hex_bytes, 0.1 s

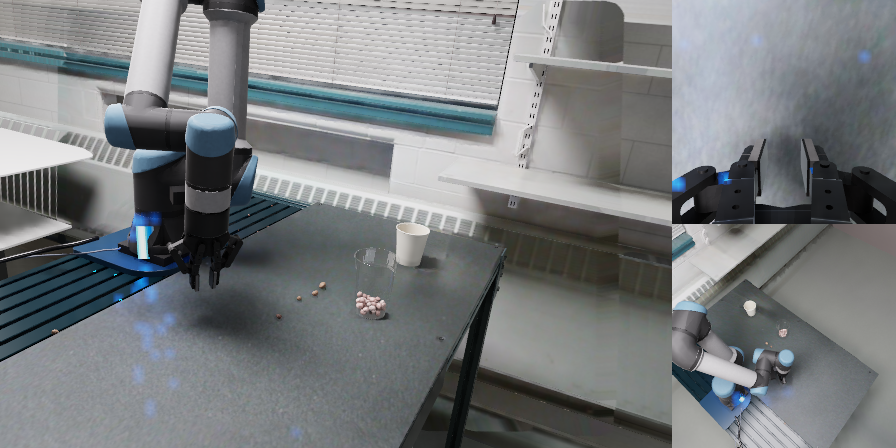R -202 454 867, -6 99 12, 87 -1 50, 24. Camera 532, 3 35 94, 100 -9 0

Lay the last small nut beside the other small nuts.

84F6AF7F682E83E731B69
